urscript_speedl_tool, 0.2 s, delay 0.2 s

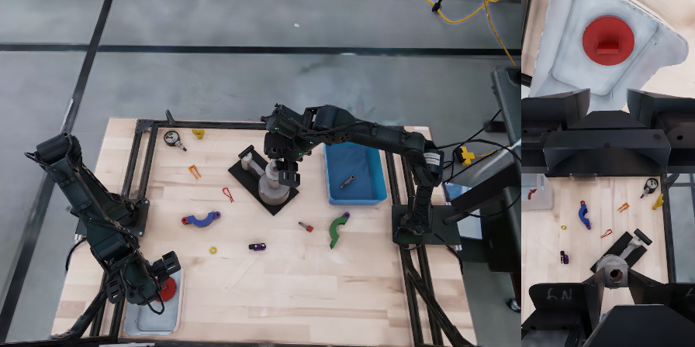R 52 808 405, -41 91 3, 4 -1 100, 28. L -282 922 84, 14 94 -30, 88 1 47, 38. Camera 1031, 1 91 42, 100 -1 0

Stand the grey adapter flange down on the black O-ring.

speedl(in_tool([-0.005, 0.001, 0.009, 0.00, 0.00, 0.00]), a=5) # right
rq_move(255) # right
speedl(in_tool([0.000, 0.000, 0.000, 0.00, 0.00, 0.00]), a=5) # left
rq_move(134) # left
